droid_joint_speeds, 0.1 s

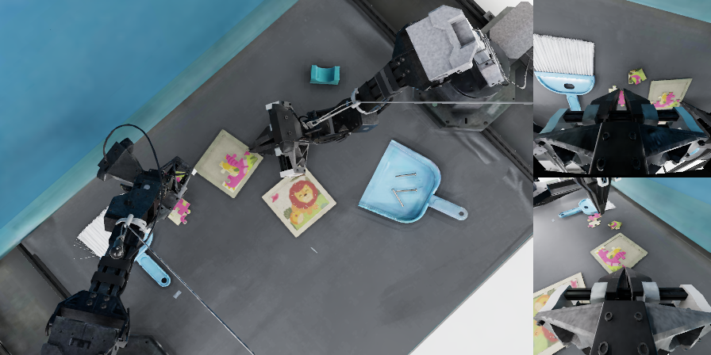R joints -20 26 44 14 -38 -5, 189 -42 16, 43 73 -52, 86 -50 1, 0. L joints 36 15 22 -1 49 -64, 223 153 42, 2 -4 -100, 18 -98 5, 6. Camera -37 123 1396, 12 -10 -99, -67 -74 0

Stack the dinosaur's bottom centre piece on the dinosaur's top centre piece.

[-0.01, -0.01, -0.02, 0.00, 0.03, -0.01, 1.00, 0.03, 0.06, 0.10, 0.01, -0.09, 0.01, 1.00]
